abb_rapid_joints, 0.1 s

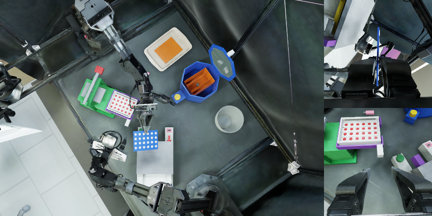R joints 41 31 -8 -51 81 113, -171 -18 123, 65 41 -64, 54 -84 1, 43. L joints 7 12 27 -123 40 22, -66 -70 214, -45 -87 -19, 32 -36 88, 4. Camera -63 -163 1283, 10 12 -99, 83 -56 1
T_ROB_R: MoveAbsJ [40.7,30.6,-7.7,-50.8,81.1,113.3], vmax, fine, tool0;
T_ROB_R: g_MoveTo 42.5;
T_ROB_L: MoveAbsJ [6.7,12.5,26.6,-123.4,40.0,21.9], vmax, fine, tool0;
T_ROB_L: g_MoveTo 3.5;

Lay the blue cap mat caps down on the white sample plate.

T_ROB_R: MoveAbsJ [41.0,30.3,-8.1,-51.1,81.3,113.6], vmax, fine, tool0;
T_ROB_R: g_MoveTo 41.4;
T_ROB_L: MoveAbsJ [7.3,11.3,27.3,-125.7,41.2,-6.0], vmax, fine, tool0;
T_ROB_L: g_MoveTo 0.0;
